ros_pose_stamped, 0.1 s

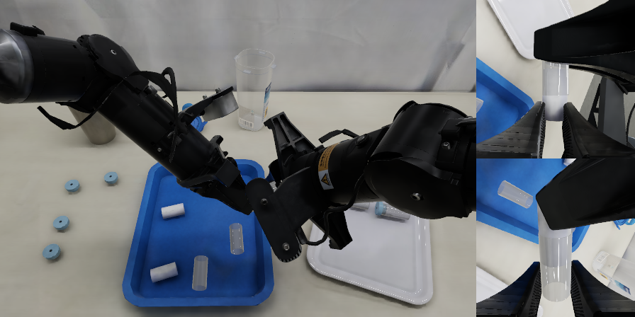R 286 -71 167, 50 32 -80, 65 47 60, 22. L 260 -20 171, -22 -69 -69, -65 -42 63, 13. Camera 19 -16 506, 68 0 -73, 1 -100 1
right_pose: {position: {x: 0.2858, y: -0.0710, z: 0.1668}, orientation: {x: 0.437, y: 0.843, z: 0.273, w: 0.156}}
right_gripper: {position: 0.0217}
left_pose: {position: {x: 0.2598, y: -0.0201, z: 0.1715}, orientation: {x: 0.841, y: -0.371, z: 0.039, w: 0.392}}
left_gripper: {position: 0.0135}

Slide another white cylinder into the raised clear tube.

right_pose: {position: {x: 0.2860, y: -0.0703, z: 0.1667}, orientation: {x: 0.436, y: 0.844, z: 0.271, w: 0.154}}
right_gripper: {position: 0.0000}
left_pose: {position: {x: 0.2627, y: -0.0240, z: 0.1706}, orientation: {x: 0.840, y: -0.372, z: 0.040, w: 0.392}}
left_gripper: {position: 0.0108}
